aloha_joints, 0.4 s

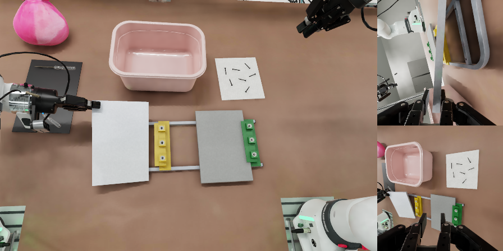R joints 5 -11 -4 -121 29 104 -9, 477 -391 372, -9 48 -87, 1 -87 -48, 25. L joints -16 18 2 -147 -103 108 -90, 373 199 120, 2 -97 -25, 25 25 -93, 20. Camera 10 -9 859, 37 -11 -92, -4 -99 10
[-0.282, 0.321, 0.026, -2.562, -1.791, 1.888, -1.566, 0.24, 0.095, -0.193, -0.079, -2.108, 0.515, 1.813, -0.158, 0.30]

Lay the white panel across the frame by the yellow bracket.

[-0.283, 0.422, 0.031, -2.487, -1.755, 1.894, -1.624, 0.50, 0.095, -0.193, -0.079, -2.108, 0.515, 1.813, -0.158, 0.30]
